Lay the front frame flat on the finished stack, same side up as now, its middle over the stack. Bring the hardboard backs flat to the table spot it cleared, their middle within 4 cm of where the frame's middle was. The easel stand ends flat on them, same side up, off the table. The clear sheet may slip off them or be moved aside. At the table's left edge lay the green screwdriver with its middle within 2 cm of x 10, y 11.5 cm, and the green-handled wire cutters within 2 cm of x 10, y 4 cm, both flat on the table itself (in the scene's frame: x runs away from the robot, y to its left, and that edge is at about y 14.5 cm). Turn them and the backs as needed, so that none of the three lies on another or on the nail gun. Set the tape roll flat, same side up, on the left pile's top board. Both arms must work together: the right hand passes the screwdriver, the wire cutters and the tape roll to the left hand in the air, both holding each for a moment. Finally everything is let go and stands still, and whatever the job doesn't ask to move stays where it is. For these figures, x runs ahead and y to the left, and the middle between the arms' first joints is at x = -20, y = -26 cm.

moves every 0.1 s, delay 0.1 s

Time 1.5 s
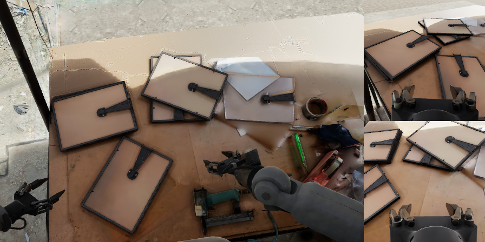C568 R520771329460579545587519545074e629688255 L400764306551560562583485446074e364693176

R433521471491497497500e454491599 L527521513495505499500
R434520468492496497500e443494593 L527521512495505499500
R438516466493496496500 L528522510495504499500
R440515462492498496500 L528522509495503500500
R440512458493498497500 L529522507494503500500
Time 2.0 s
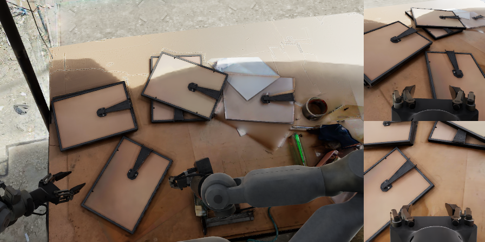C568 R495779317464587534589521541072e608686294 L412773312556563554579480441072e357690193

R441511455493498497500 L530521507493503500500
R447510455494498498500 L528519506494502501500
R452508458495498498500 L526517505495501502500
R466506467496498498500 L519513502496501501500
R475503477497498499500 L515508499497502500500
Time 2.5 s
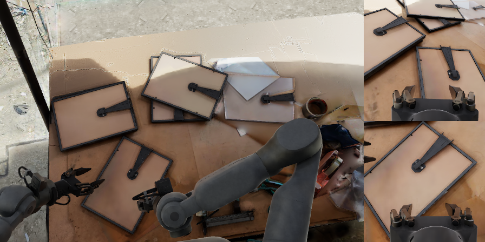C568 R471785297470592525591520537072e573694316 L426782317557568546577475441072e353688213

R488501489 L506505499
R495500496e493497502 L501503499
Re498495501 L499503499
L499503499
L499502499
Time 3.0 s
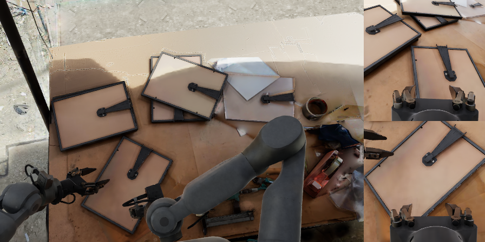C568 R465786291470593522590520538072e563695319 L430784317558569543576474441072e353687217

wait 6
R499503500 L500503500
R499506500 L500506500
R499513500 L501513500
R499519500 L501518499
R499521500 L501520498
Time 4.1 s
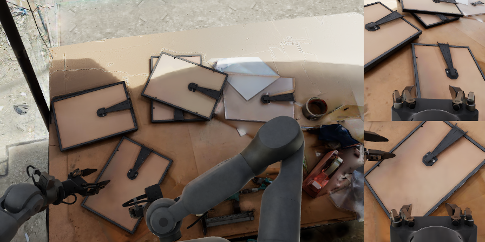C568 R464789292470593523590520538072e563696319 L430788317558569543576474441072e353688219

R498519500e495504501 L501519498
R496513501e494501501 L504513497
R495507503500500501500 L506507495
R492500505501500502500 L511501493499501499500
R491497506 L515498490498502498500
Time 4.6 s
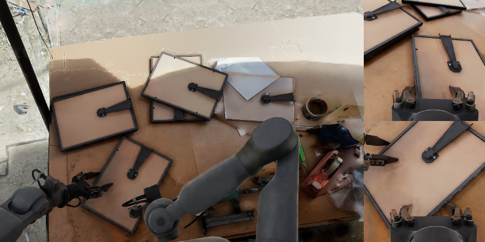C568 R463795293470593522590520538072e560698319 L431795316557570543577474441072e353689223

R491491505502500502500 L517494487498503497500
R490485503502500503500 L519489483498504497500
R490475500502500504500 L519478482499504497500
R489466500502500504500 L520468485500503496500
R489461502502499504500 L520461488500503496500
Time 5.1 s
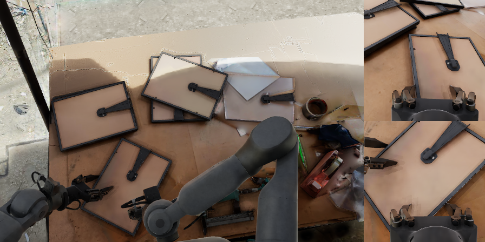C568 R463792291471593522591520538072e560697319 L432791313557571542577473442074e353688219

R489459504502499504500 L519460490500503496500
R489466507503500504500 L519467492501504496500
R489474507503500504500 L519476492500504496500
R489483507502500504500 L518485491500504497500
R489488507502500504500 L518490492500503497500
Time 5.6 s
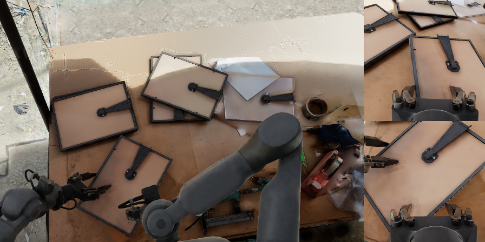C568 R463780289470593522590520538073e560691320 L432780312557570543577473442074e353688211

R490491507502500504500 L518492491499503497500
R490491507502500504500 L518493491499503496500
R489491508502500504500 L517493492500504496500
R489492508502500504500 L517494491499504497500
R488492507502500504500 L516495490499503497500
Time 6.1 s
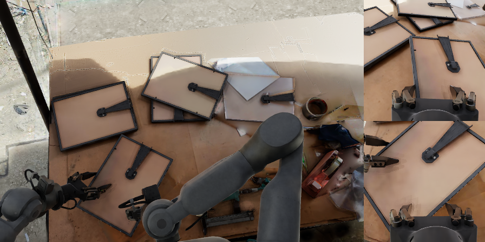C568 R464780289470593522590520538073e561691319 L433779312557570543577473442074e353688210

R488491507502500504500 L516494491499503497495
R488492507502500504500 L517494491499503496505
R492490515503499504500 L519492498499504497500
R495488522503499504500 L521491504499504497500
R503485541504498504500 L527488519500504497500
